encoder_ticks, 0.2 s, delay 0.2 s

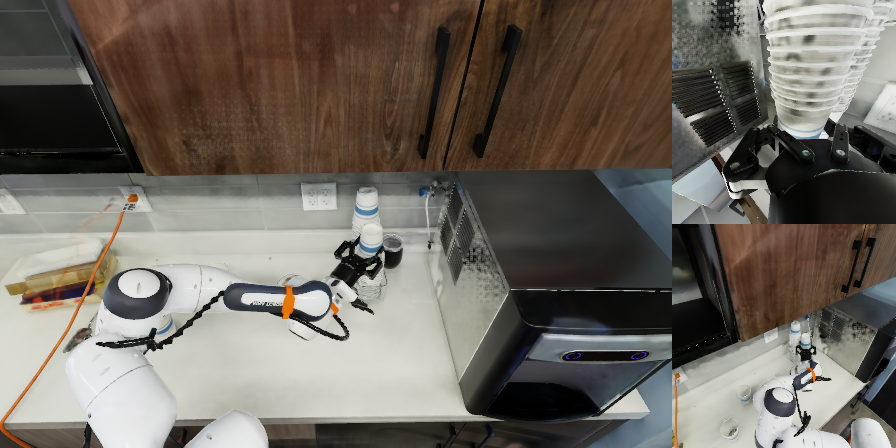R joints 47 75 -66 -122 -128 127 -147, 632 -339 243, 73 -63 26, 65 76 -1, 75. Camera -125 -215 1043, 72 -2 -69, -3 -100 -1
2578,2903,1298,662,587,3488,380,75

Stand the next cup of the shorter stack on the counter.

2597,2901,1267,649,570,3510,395,75
